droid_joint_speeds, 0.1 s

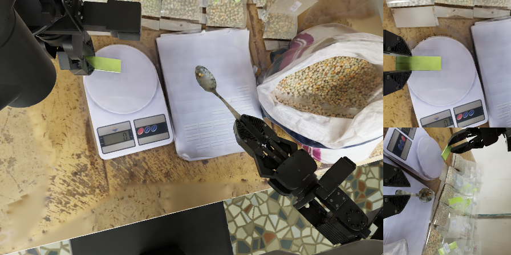R joints 65 -31 9 -137 -6 -3 -4, 227 -125 127, 81 43 -39, 46 -89 -3, 14. L joints -40 50 -59 -119 -19 47 -79, 386 155 92, -2 -24 -97, -98 17 -2, 25. Camera 172 160 712, 10 -29 -95, -16 -95 27

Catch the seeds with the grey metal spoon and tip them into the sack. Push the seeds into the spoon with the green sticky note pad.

[0.44, 0.00, -0.24, -0.14, -0.15, -0.22, -0.04, 1.00, 0.32, 0.24, 0.35, -0.07, 0.29, 0.01, 0.26, 0.89]
